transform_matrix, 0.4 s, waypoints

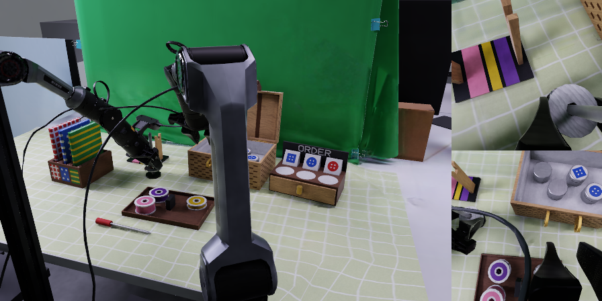R 403 -78 163, 54 6 -84, 10 -100 -1, 30. L 458 114 42, 54 -21 -81, -36 -93 0, 49. Camera -370 -413 490, 87 31 -39, 34 -94 0
right matrix: 0.835 0.097 0.541 0.403 0.077 -0.995 0.059 -0.078 0.544 -0.008 -0.839 0.163; gripper: 0.030
left matrix: 0.755 -0.365 0.544 0.458 -0.298 -0.931 -0.210 0.114 0.583 -0.004 -0.812 0.042; gripper: 0.049

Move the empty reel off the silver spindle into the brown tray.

right matrix: 0.836 0.134 0.533 0.466 0.113 -0.991 0.072 -0.125 0.538 0.000 -0.843 0.195; gripper: 0.031
left matrix: 0.753 -0.370 0.544 0.458 -0.304 -0.929 -0.211 0.114 0.583 -0.007 -0.812 0.042; gripper: 0.040
